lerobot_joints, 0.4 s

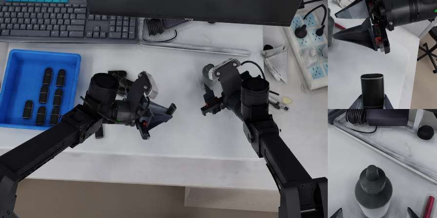R joints 15 101 58 12 -17 -14, 462 -130 60, 70 49 -52, 59 -81 3, 61. L joints -28 97 59 4 43 -1, 341 -8 107, 20 -89 -41, -81 -38 44, 20. Camera -1 -39 1110, 33 3 -94, 10 -99 0
{"right_j1.pos": 15.3, "right_j2.pos": 101.5, "right_j3.pos": 57.9, "right_j4.pos": 12.1, "right_j5.pos": -16.5, "right_j6.pos": -13.5, "right_grip.pos": 70, "left_j1.pos": -27.9, "left_j2.pos": 97.3, "left_j3.pos": 59.2, "left_j4.pos": 4.4, "left_j5.pos": 43.5, "left_j6.pos": -1.4, "left_grip.pos": 22}

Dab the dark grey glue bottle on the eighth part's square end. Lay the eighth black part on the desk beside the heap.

{"right_j1.pos": 14.0, "right_j2.pos": 97.2, "right_j3.pos": 57.1, "right_j4.pos": 8.5, "right_j5.pos": -18.1, "right_j6.pos": -16.8, "right_grip.pos": 70, "left_j1.pos": -27.9, "left_j2.pos": 97.3, "left_j3.pos": 59.2, "left_j4.pos": 4.4, "left_j5.pos": 43.5, "left_j6.pos": -1.4, "left_grip.pos": 9}
